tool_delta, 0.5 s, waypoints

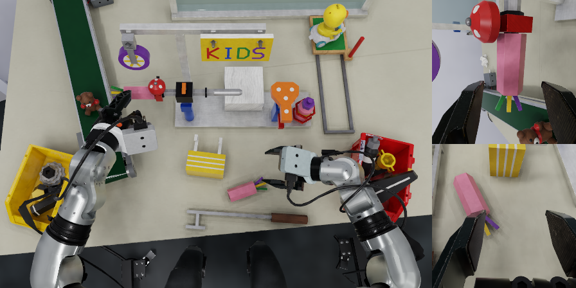R 114 755 171, -81 57 17, 14 -9 99, 56. L -169 651 272, 24 48 84, 1 87 -49, 49. Camera 821, 0 96 28, 100 0 0

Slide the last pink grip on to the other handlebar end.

R494457535548482472499 L500500500
